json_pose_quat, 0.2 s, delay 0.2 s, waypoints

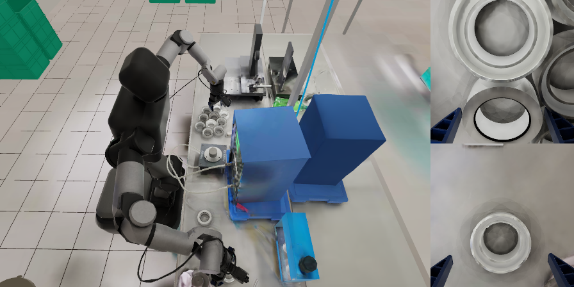R 367 -583 74, 24 -14 -96, -50 -87 0, 89. L 312 401 35, 0 1 -100, -71 -71 0, 76. Camera 320 -664 1143, -1 57 -82, 100 2 0
{"right": {"position": [0.367, -0.583, 0.074], "rotation": [0.035, 0.957, -0.255, 0.137], "gripper": 0.089}, "left": {"position": [0.312, 0.401, 0.035], "rotation": [0.003, -0.924, 0.382, 0.001], "gripper": 0.076}}

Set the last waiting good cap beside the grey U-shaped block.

{"right": {"position": [0.372, -0.587, 0.039], "rotation": [0.036, 0.956, -0.256, 0.136], "gripper": 0.090}, "left": {"position": [0.312, 0.401, 0.050], "rotation": [0.001, -0.925, 0.381, 0.001], "gripper": 0.026}}
